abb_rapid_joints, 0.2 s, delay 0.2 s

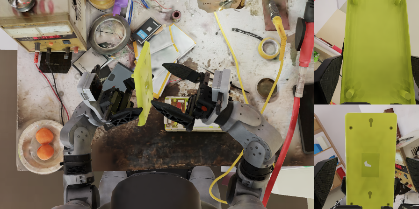R joints -23 -10 -18 -36 65 64 29, 251 -6 283, 36 89 26, 87 -23 -44, 82. L joints -17 6 9 -5 -57 38 -73, 244 32 248, 16 -71 68, -86 23 45, 77. Camera 101 3 977, 16 0 -99, 1 -100 0
T_ROB_R: MoveAbsJ [-23.2,-9.6,-17.7,-36.3,64.5,64.0,29.4], vmax, fine, tool0;
T_ROB_R: g_MoveTo 82.2;
T_ROB_L: MoveAbsJ [-16.6,6.2,8.9,-4.6,-56.7,38.2,-72.8], vmax, fine, tool0;
T_ROB_L: g_MoveTo 76.7;

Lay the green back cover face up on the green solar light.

T_ROB_R: MoveAbsJ [-25.7,-6.2,-13.3,-36.5,62.2,64.0,24.0], vmax, fine, tool0;
T_ROB_L: g_MoveTo 63.1;
